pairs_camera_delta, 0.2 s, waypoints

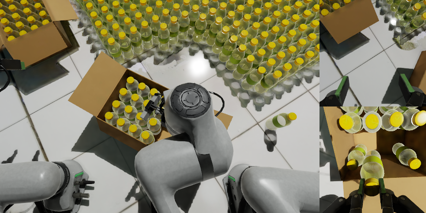R 65 89 667, 4 30 95, 50 -83 24, 30. L -470 -125 630, 6 -17 98, 100 -3 -6, 90. Camera 925, -3 -28 -96

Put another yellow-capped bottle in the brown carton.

R: position x=+5 y=+15 z=+51 rotation rx=+0.9 ry=-0.5 rz=-1.5 grip=-30
